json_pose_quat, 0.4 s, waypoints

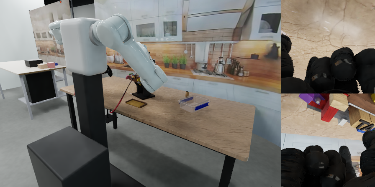R 461 -73 243, 15 50 -85, -96 29 0, 33, tips -11 -127 194, -13 -173 193, 6 -121 124, 17 -127 123, 27 -118 106. L 346 226 172, 15 -45 -88, 68 69 -24, 49, tips -16 109 198, -19 169 202, 3 115 136, 20 117 137, 34 114 113. Camera -528 -766 485, 75 57 -34, 60 -80 0
{"right": {"position": [0.461, -0.073, 0.243], "rotation": [0.217, -0.572, 0.774, 0.160], "gripper": 0.033, "thumb": [-0.011, -0.127, 0.194], "index": [-0.013, -0.173, 0.193], "middle": [0.006, -0.121, 0.124], "ring": [0.017, -0.127, 0.123], "little": [0.027, -0.118, 0.106]}, "left": {"position": [0.346, 0.226, 0.172], "rotation": [0.157, 0.343, 0.907, -0.190], "gripper": 0.049, "thumb": [-0.016, 0.109, 0.198], "index": [-0.019, 0.169, 0.202], "middle": [0.003, 0.115, 0.136], "ring": [0.020, 0.117, 0.137], "little": [0.034, 0.114, 0.113]}}

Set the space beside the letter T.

{"right": {"position": [0.461, -0.074, 0.243], "rotation": [0.218, -0.572, 0.775, 0.160], "gripper": 0.036, "index": [-0.013, -0.172, 0.193], "middle": [0.006, -0.121, 0.123]}, "left": {"position": [0.315, 0.350, 0.130], "rotation": [0.046, 0.195, 0.979, -0.046], "gripper": 0.036, "thumb": [-0.010, 0.114, 0.197], "index": [-0.015, 0.163, 0.201], "little": [0.033, 0.114, 0.113]}}
